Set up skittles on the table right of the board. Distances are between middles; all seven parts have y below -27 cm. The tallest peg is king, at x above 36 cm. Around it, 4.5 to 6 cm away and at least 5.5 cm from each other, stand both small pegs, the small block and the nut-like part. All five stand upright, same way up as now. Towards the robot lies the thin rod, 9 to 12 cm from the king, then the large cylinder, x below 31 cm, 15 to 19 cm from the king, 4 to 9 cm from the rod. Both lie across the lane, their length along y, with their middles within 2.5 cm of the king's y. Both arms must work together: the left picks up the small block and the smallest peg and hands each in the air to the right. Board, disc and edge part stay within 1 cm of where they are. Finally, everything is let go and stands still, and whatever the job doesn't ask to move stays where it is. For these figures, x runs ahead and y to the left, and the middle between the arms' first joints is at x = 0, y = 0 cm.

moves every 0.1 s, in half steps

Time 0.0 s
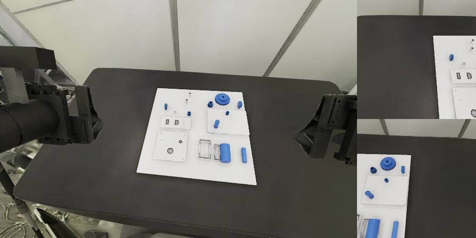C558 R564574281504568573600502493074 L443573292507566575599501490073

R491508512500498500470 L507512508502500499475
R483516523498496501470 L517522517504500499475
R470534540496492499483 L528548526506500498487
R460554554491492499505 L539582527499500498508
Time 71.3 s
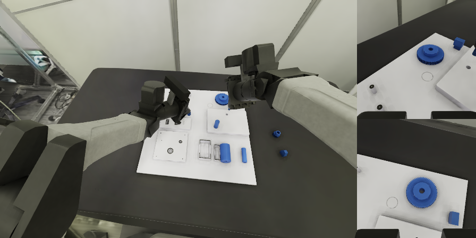C558 R541612331491579561599500513009 L505622335573541555560501420001

R569458484503504501500 L501474504
R579456477504504501500 L501470504506500498500
R577454473506504500500 L501466504506500498500
R580458468504502501500 L502462506508500497500
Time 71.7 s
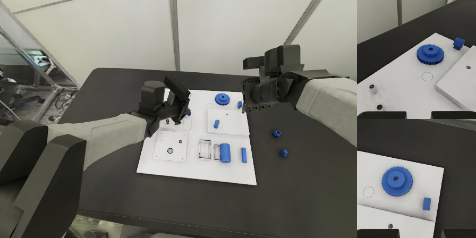C558 R554611327494581559600501509009 L505622335573542555560500420001

R563460480506500500500 L502462506508500497500
R565462481508500499500 L502458506508500497500
R567468474506500498500 L502454506509500497499
R579468470506502498500 L502448506509500497500
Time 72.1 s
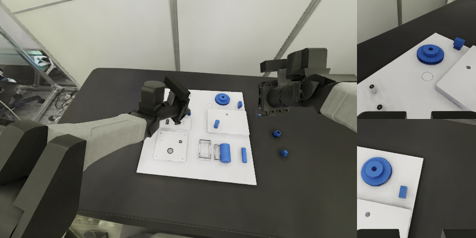C558 R565612323495581558600501508009 L505622335573541555560501420001

R565464479508502499500 L502448506509500497500
R567464479508502499500 L502442506511500496499
R569466478508500499500 L503436508511500496500
R577468473506500498500 L503430508513500495500
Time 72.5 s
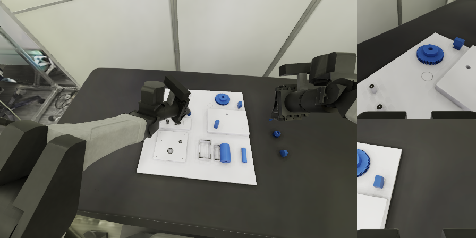C558 R576612319496582557600502505009 L505622335573542555560500420001

R565468479508500497500 L503430509513500493500
R564470477508500497500 L503424509513500493500
R565476475506500498500 L503418509515500495500
R577478473506500498500 L505412509517500494500
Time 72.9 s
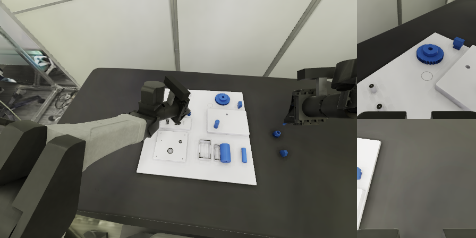C558 R585613315497582557600502503009 L505622334573542554560500420001

R566476477506502498500 L506412511516500492500
R560492477 L505412513516500492500
R550506478503500497500 L505412513517500494500
R547512482 L507412513517500494500
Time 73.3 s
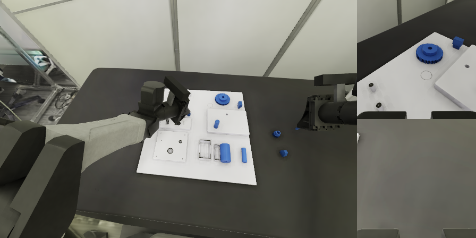C558 R597616311498582557600501501009 L504622334573542554560500420001

R536518487 L507412514517500494499
R523526492 L505412515519500493500
R510532492 L506414517518500491500
R506534492 L506420517516500492500
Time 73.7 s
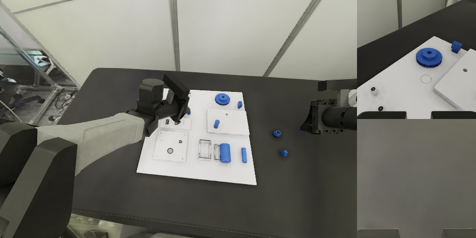C558 R600619310499580559600500501009 L504618334573540555560501420001

R506532494498502501500 L505438513513500495499
R508528493 L506462511509502497499
R507528491 L505482509506502498500
R508528493 L503490509
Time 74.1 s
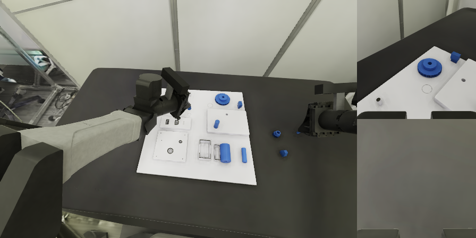C558 R600621310500580560600499502009 L505613335574537557560503420001

R508530493 L505490507
R508530493 L505492507
R508526493494502502500 L503496503
R508518493
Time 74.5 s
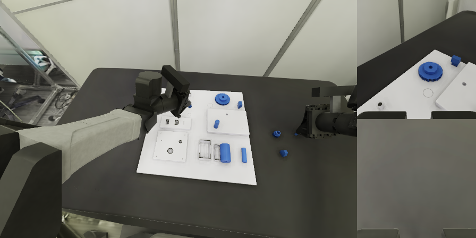C558 R600624310499581559600500502009 L505611336574536557560504420001

R509512495 L500504500
R509508495 L500506500
R509508495 L500506500
R509508495 L500506500
R509508495 L498506501
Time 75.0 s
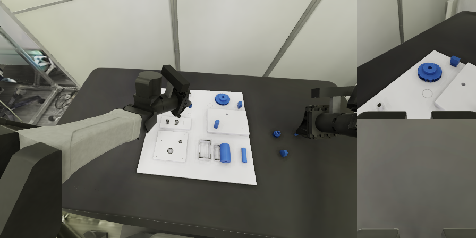C558 R600625310499581559600500501009 L505611335574536556559504420001

R507508495 L498506501
R507506495 L500506500
R506506498 L500506500
R506506498 L500506500
R506506498 L498506501
R504506499 L498506501
R504506499 L500506500
R504506499 L500506500
R504506499 L500506500
R504506499 L500506500
R504506499 L500504500
R504506499 L500504500
R504506499 L500506500
R504506499 L500506500
R504506499 L500504500
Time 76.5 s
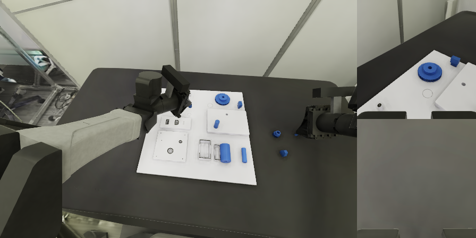C558 R600625310498581559600501502009 L505611336574536556559504419001

R504506499
R504506499
R504506499
R504506499
R504506499
R509486507503502497500 L498488488499510498499
R512468517509502495500 L498476475499520496499
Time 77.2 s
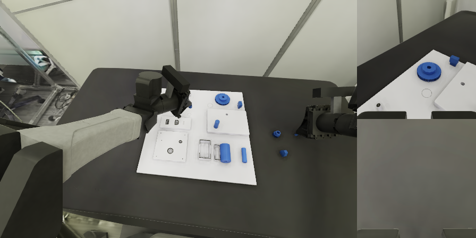C558 R600625310498581559600501502009 L506611335575536556559504419001

R512466517511502494533 L493470450500534494499
R513464519511502494533 L490460429503546490499
R509458520513500493523 L489458408504554488499
R505448521514500493500 L491460391506558487499
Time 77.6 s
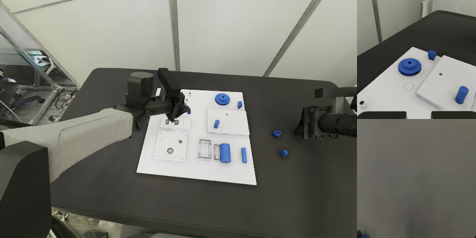C558 R602625309500581559600500500042 L504611327586535538541499409001

R502436525516498492500 L493464384506560487499
R503422527520498491500 L492470382506560487499
R504404528524498489500 L491472384507560485500
R504388530528498488500 L489470389511560483499
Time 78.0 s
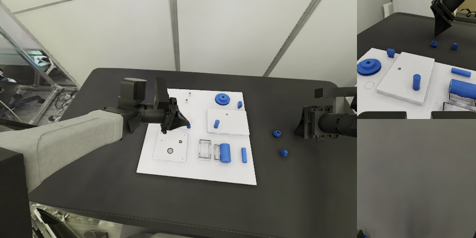C558 R602624309500581559600500500042 L502611311594532510513492401001

R486378522532488493500 L489468402513554483499
R467376514531476498500 L494460422521548480499
R436392505531464504500 L499450462529532481499
R409418496529456511500 L505450496534518482499
